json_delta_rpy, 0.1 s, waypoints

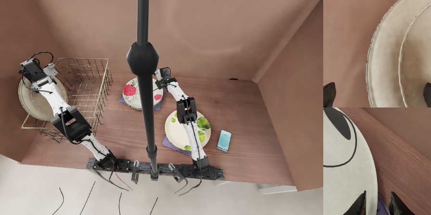R 622 23 78, 64 30 -70, 58 -79 20, 20. L 341 682 350, 41 82 -40, -18 -35 -92, 89. Camera -180 -30 964, 54 2 -84, 8 -100 2

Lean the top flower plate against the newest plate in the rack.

{"right": {"position": {"x": -0.9, "y": 0.7, "z": -16.3}, "rotation": {"roll": 0.4, "pitch": -0.2, "yaw": -0.3}}, "left": {"position": {"x": -13.2, "y": -34.2, "z": -1.1}, "rotation": {"roll": -0.4, "pitch": 0.3, "yaw": 0.1}, "grip": 0.93}}
